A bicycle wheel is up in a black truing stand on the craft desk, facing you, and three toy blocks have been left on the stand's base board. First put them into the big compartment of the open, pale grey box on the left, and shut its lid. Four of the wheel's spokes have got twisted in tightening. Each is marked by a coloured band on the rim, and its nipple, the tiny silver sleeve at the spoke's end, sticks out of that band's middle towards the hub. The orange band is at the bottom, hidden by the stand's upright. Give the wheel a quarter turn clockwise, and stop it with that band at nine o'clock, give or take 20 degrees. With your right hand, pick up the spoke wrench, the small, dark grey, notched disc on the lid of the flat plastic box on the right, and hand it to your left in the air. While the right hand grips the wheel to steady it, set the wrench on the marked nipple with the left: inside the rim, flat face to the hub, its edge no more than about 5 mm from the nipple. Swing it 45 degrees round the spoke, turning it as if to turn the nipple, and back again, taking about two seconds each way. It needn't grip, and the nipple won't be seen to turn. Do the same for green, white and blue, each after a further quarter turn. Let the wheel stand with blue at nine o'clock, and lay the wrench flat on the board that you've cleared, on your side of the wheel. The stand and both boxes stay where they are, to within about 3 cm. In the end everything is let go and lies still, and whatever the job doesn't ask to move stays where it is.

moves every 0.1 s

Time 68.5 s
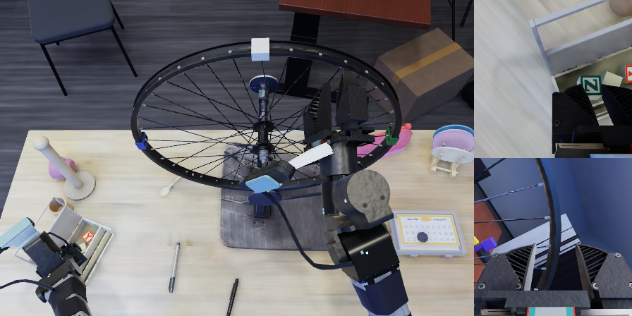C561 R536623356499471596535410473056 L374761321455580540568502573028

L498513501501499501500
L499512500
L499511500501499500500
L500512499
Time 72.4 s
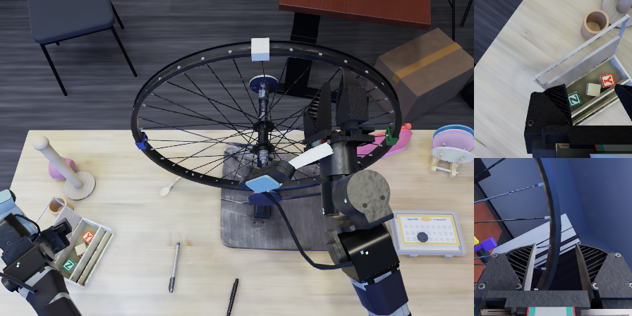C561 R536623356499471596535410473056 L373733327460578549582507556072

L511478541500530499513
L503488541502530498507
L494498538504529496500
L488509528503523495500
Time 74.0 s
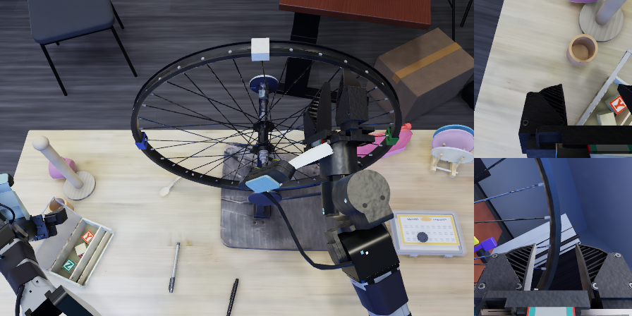C561 R536623356499471596535410473056 L364745344485579560598503520080

L527486502508526518492
L530477500511527520492
L530472501512528522492
L530476500512528522492
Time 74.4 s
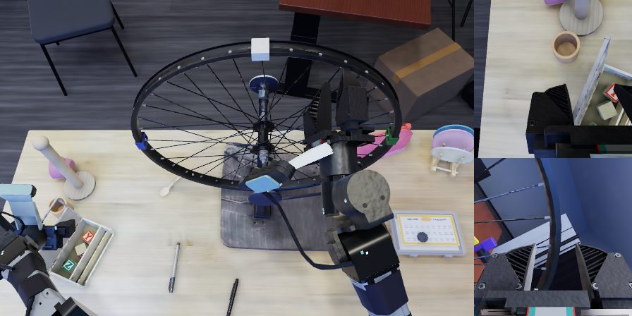C561 R536623356499471596535410473056 L372744341488574566599516500068

L530482499511527522492
L530487498511526522492
L530488498512526522492
L530490498512526523492
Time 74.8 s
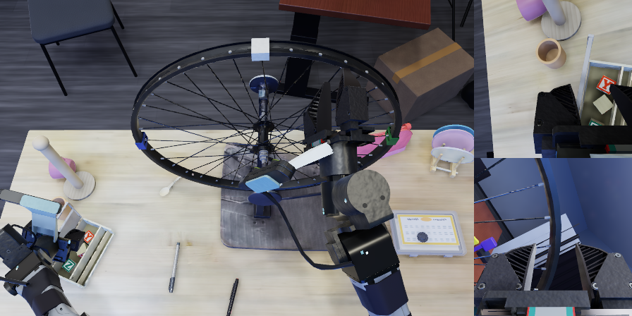C561 R536623356499471596535410473056 L381745337492569572593532481056

L531491498513525523492
L530495498513525524492
L530497498513525524492
L527501498513523523492
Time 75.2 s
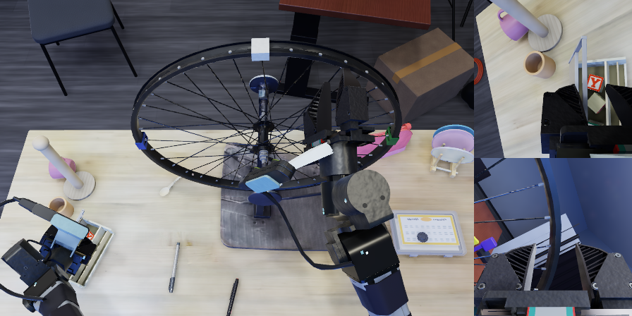C561 R536623356499471596535410473056 L390748333496563578581548466045

L525503498513521522494
L521507499512516517500
L517509500510511514500
L515513500508508509500
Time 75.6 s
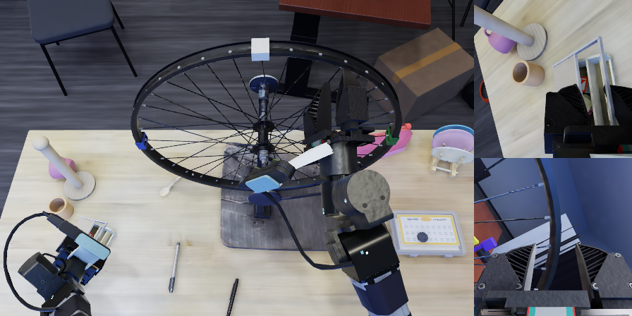C561 R536623356499471596535410473056 L396757330498559581572557460041

L517518500506507506500
L520512493505508504500
L523507485504508502500
L520494481504508502500
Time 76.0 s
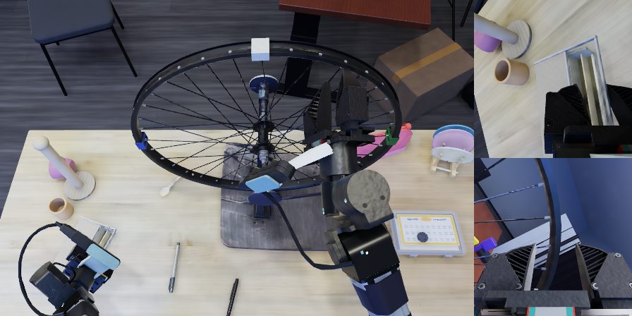C561 R536623356499471596535410473056 L400763326500559580571557458041

L517484478505507501500
L515479477503507500500
L516481475502508498500
L511474477502508498509
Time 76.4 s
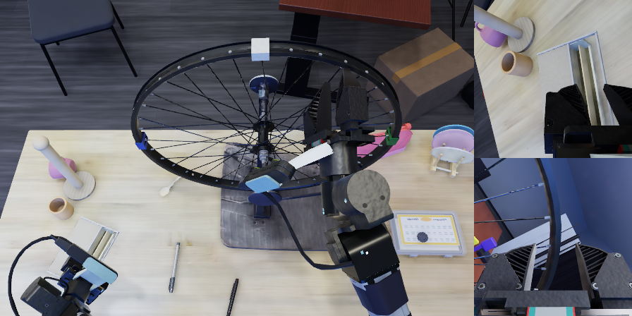C561 R536623356499471596535410473056 L399758319498558581570559459043

L506465479503508499509
L500461483504506501510
L499462485505505502506
L507476491504505500500
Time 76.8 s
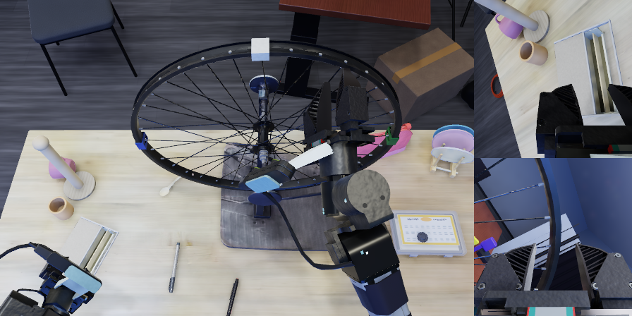C561 R536623356499471596535410473056 L393748313495557582569561461054

L513486497504506499500
L517492501503507498500
L515492502504506499500
L513491502504506499500
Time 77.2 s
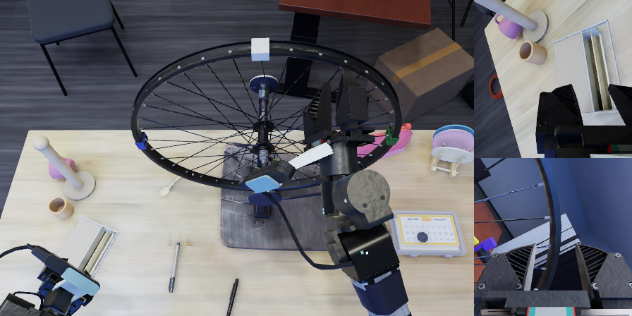C561 R536623356499471596535410473056 L394747312497558582569560460054

L511490503504505500500
L509491502503504500500
L506492502503503501500
L503495501
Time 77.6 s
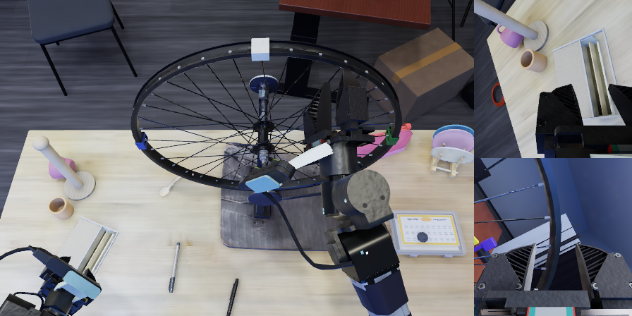C561 R536623356499471596535410473056 L396745313500555584567562459054

hold
hold
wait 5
R501500507499500501500
R503501515499499503500
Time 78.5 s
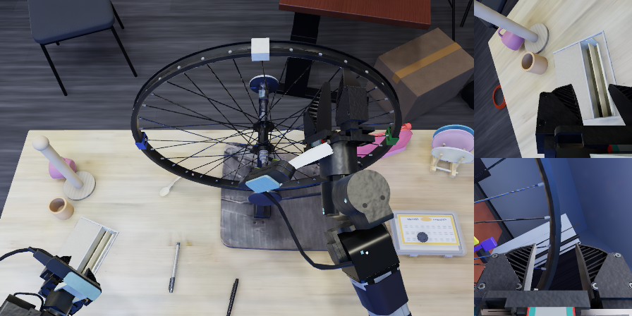C561 R536622357499470596535411473056 L397744313501554584567562459054

R504499522498499504500
R504500527498499503500
R503503523497499502500
R501505520497499501500
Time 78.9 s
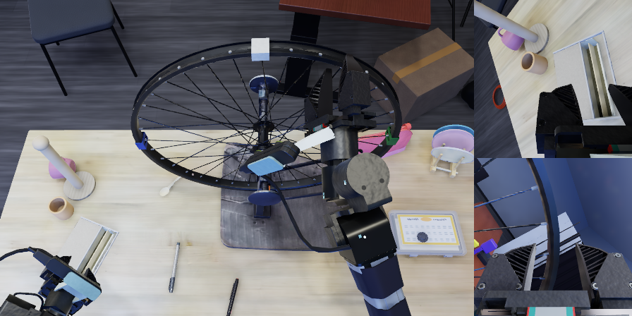C561 R537621362501470595538412472056 L397744313501554584567562459054

R500503517
R500500515
R501502513
R499503512498500499494
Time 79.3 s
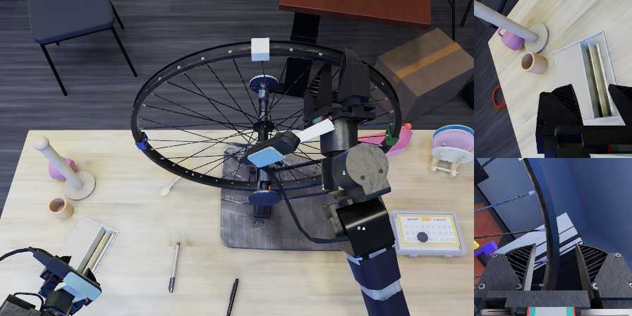C561 R537619365501470595539412472055 L397744313501554584567562459054

R498503513498500498494
R497502511498500497488
R496503509498500497488
R496505507497500497488
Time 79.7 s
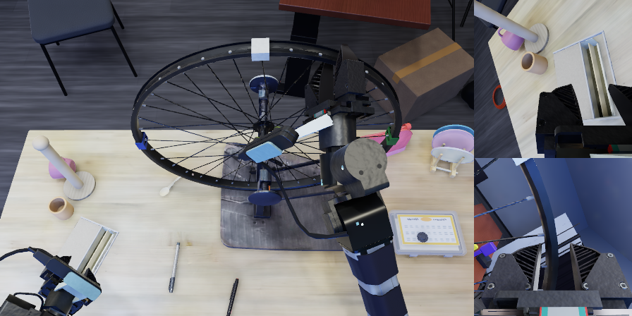C561 R537618366501469595539412471041 L397744313501554584567562459054

R496505506498500497489
R497505506498500497488
R498506507498500497488
R499504506499500498488
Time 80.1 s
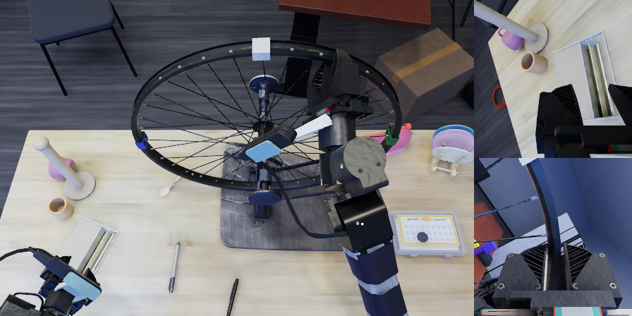C561 R536619367500471596537411473022 L397744313501554584567562459054

R499502505499500498490
R499500504500500498494
R499499503
R499499503
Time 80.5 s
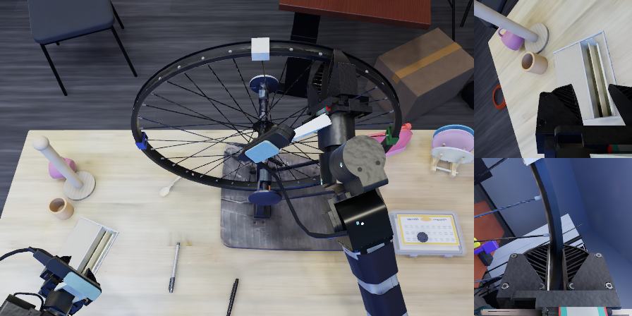C561 R536620367499472596536410474018 L397744313501554584567562459054

R499499503
R499500503501500500507
R500500502
R500500503
R500500503
R500500502
R500500502
R500500502
R500500502
R500500502
R500500502
R501500502
R501500502
R501500502
R504500500501500504500
R508500497502499507500
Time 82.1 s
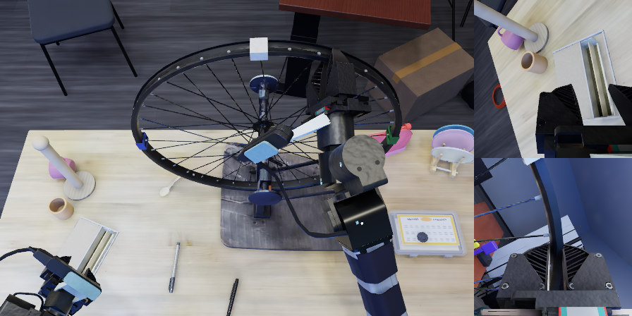C561 R535619367499471596536410474018 L397745313501554584567562459054

R515504497502498511500
R522506497502498515500
R530511497501497519500
R534514497500497522500
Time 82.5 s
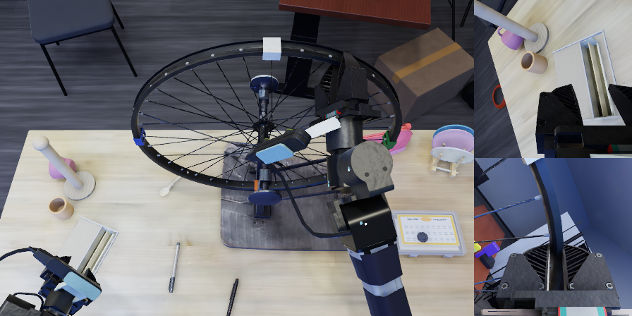C561 R541622367502469595544415471018 L397745313501554584567562459054

R537519497500496524500
R538522497500496525500
R538525498500496525500
R536527498500496525500
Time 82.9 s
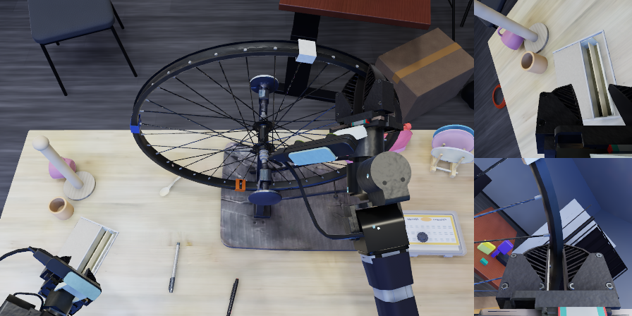C561 R553629367507469595560425471018 L397745313501554584567562459054

R533529498500496525500
R532530498500497525500
R530532498499497524500
R528534498499497524500
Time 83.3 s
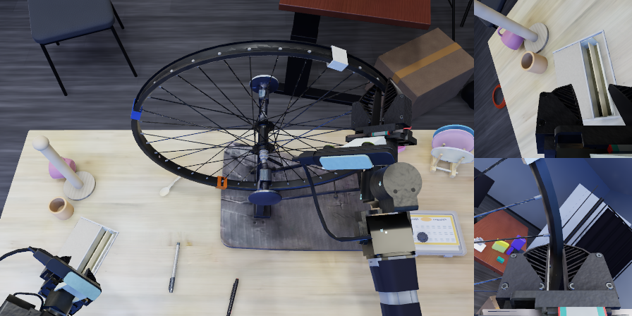C561 R564638367513470594573439470018 L397745313501554584567562459054

R526537498499496525500
R525539498499496525500
R523540498499497525500
R521540498499497525500
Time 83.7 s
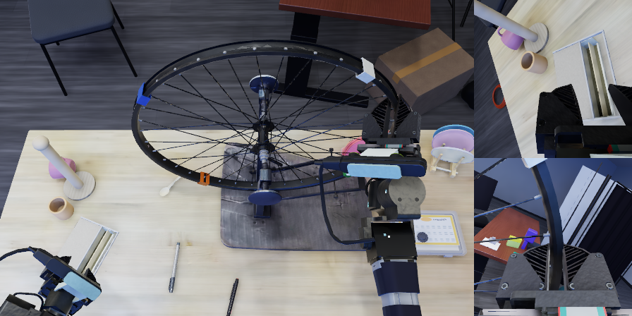C561 R572650367519472594584455470018 L397745313501554584567562459054

R518541498499497524500
R516543498499497524500
R514544498499497525500
R512545498499497525500
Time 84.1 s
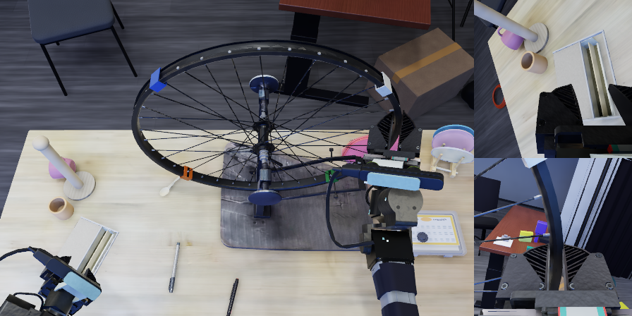C561 R578663367523475594592473470018 L397745313501554584567562459054

R509545498499497525500
R507546498499498525500
R505546498499498525500
R503546498499498524500
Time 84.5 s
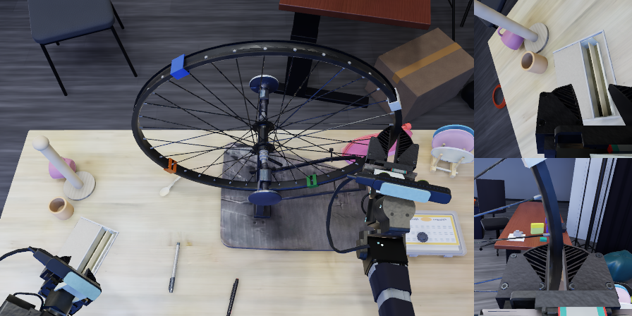C561 R581677367527480594595493471018 L397745313501554584567562459054

R502546498499498524500
R500546498499499524500
R497545498499499524500
R495545497499500523500
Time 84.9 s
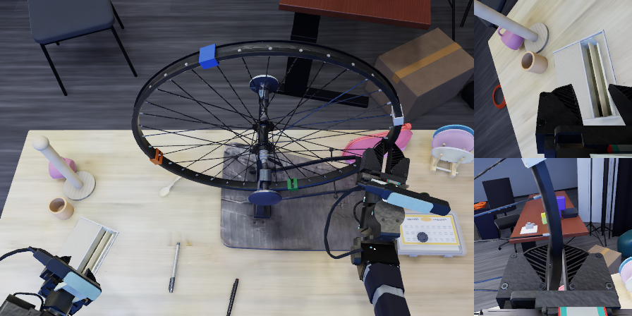C561 R581691367529485595595512473018 L397745313501554584567562459054

R492544497499500523500
R491541497498500521500
R493529497498501516500
R492524497498501513500
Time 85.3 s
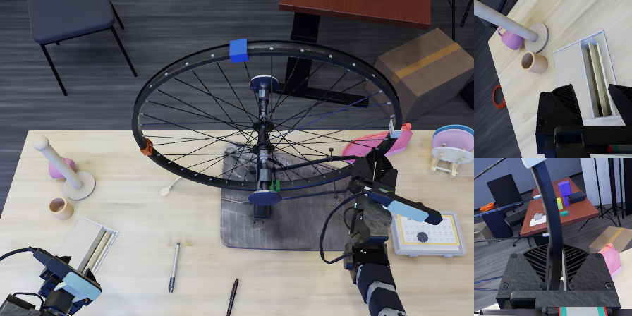C561 R579703368530491595592528474018 L397745313501554584567562459054

R492520497498501511500
R492520496498501511500
R494515496498501508500
R494513496498501507500
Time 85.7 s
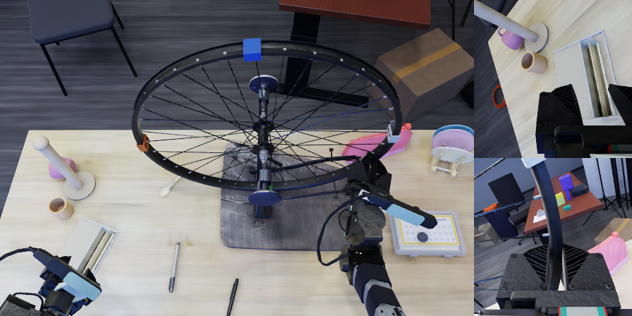C561 R578707368530493595590534474018 L397745313501554584567562459054

R494512496497501506500
R493513496497501506500
R493513496497501506500
R494511496497501505500
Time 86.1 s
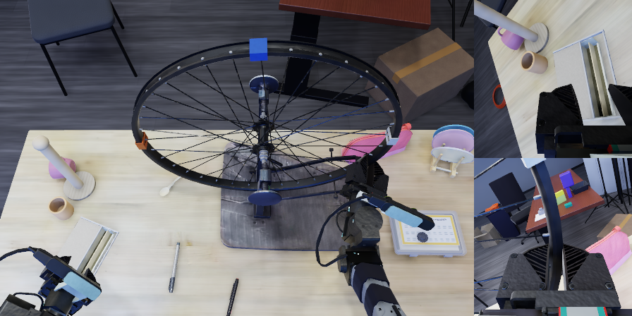C561 R577710368530494595589538474018 L397745313501554584567562459054

R494511497496501505500
R493512497496501504500
R493512497496500504500
R493511496496501503500
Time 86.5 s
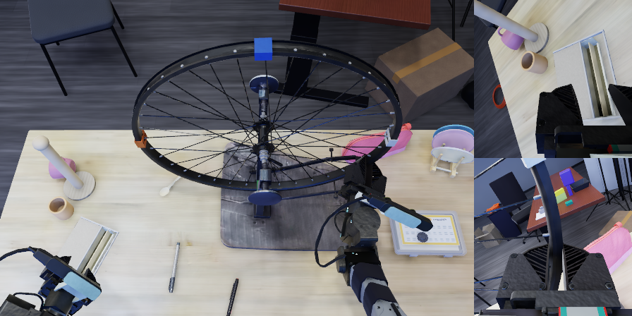C561 R577711368530494595588540474018 L397745313501554584567562459054

R494509496496500502500
R495507496496500502500
R495507497496500502500
R495507497496501502500
R495507497496501502500
R495507497496501502500
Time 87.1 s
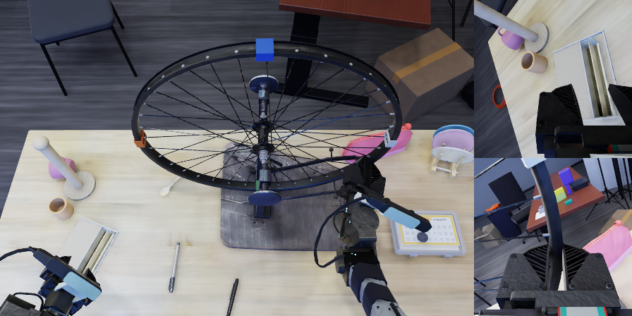C561 R576712368531495595587541473018 L397745313501554584567562459054

R496506497496500501500
R497504497497500500500
R498502497
R499500497
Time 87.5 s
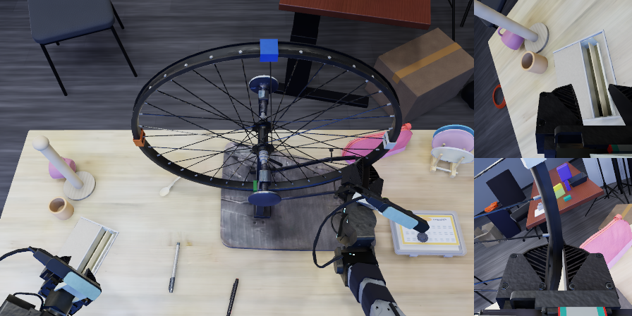C561 R576714368532497595586543472018 L397745313501554584567562459054

R499500498
hold
hold
hold
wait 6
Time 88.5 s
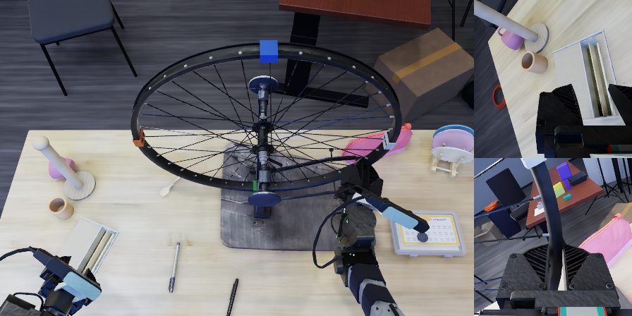C561 R575714368532498595586543472018 L397745313501554584567562459054

R500499498499499498518
R500499498499499498518
R501498499500500498511
R503499501
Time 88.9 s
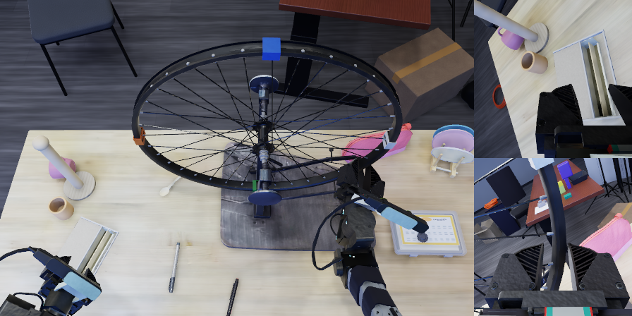C561 R574713367531498595587541473035 L397745313501554584567562459054

R503501502
R503501502
R503501500
R502501499
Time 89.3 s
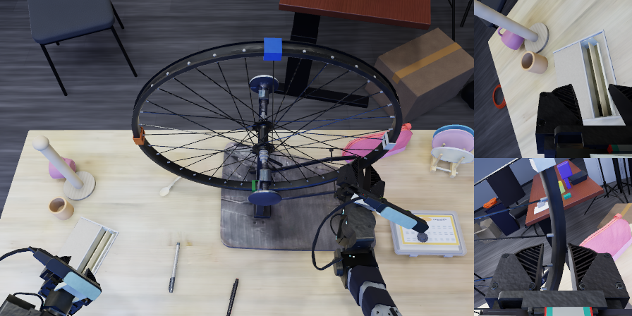C561 R574714367531499595587540472035 L397745313501554584567562459054

R500501497
R500499496
R500497495
R500494495
